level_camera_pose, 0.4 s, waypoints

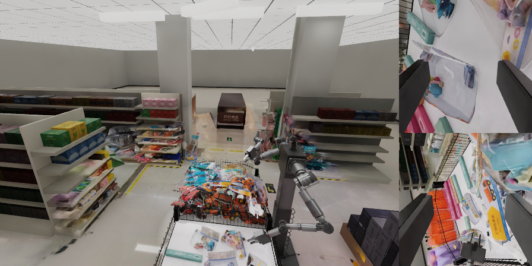R 493 1011 1898, -69 53 -49, 37 85 38, 45. L 426 1425 1235, -80 59 12, 60 77 21, 44. Camera 1596, 0 34 94, 100 0 0
R623753725431553451537585538045 L606856559420559512560577521044

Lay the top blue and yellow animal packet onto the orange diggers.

R625746726431552450537585538045 L606856559420559512560577521045
